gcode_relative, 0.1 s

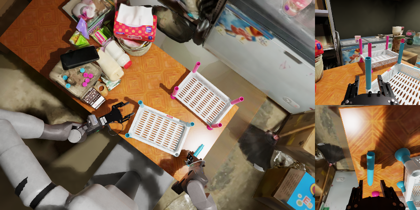R 376 -174 57, 34 0 -94, 6 100 2, 43. L 363 215 152, 89 -46 0, -46 -89 1, 46. Camera 346 38 1150, 11 8 -99, 60 -80 0

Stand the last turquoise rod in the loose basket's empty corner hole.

T1 G91 G1 X0.4 Y-0.8 Z0.2 A-0.4 B-0.1 C-0.3 S41.6
T2 G91 G1 X0.0 Y0.0 Z0.0 A0.0 B0.0 C0.0 S46.9
